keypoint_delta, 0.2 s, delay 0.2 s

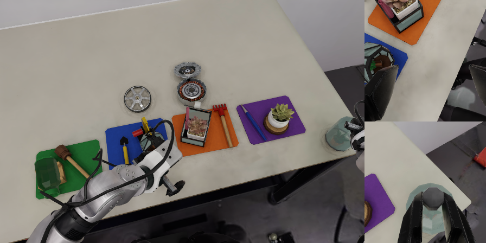R 449 582 317, 35 50 79, 92 0 -40, 22. L -29 607 203, 46 78 42, 64 4 -77, 82. Camera 712, 0 88 48, 100 0 0

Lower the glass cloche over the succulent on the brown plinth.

R500473500520499491480499509 L500500500503500497497500504
